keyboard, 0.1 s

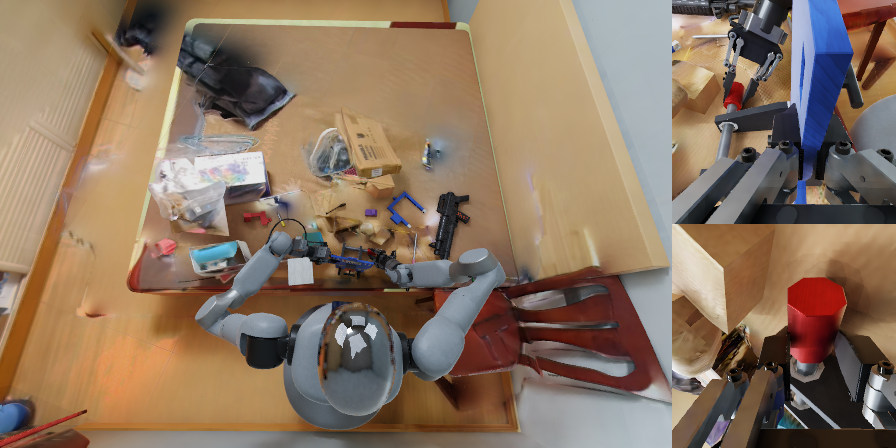R 190 1429 332, -40 75 53, -15 51 -85, 30. L 30 1269 253, 85 50 -16, -18 1 -98, 8. Camera 1454, 1 95 32, 100 -1 0

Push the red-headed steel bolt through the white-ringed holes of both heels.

R> a4 w1 x30 L> x8
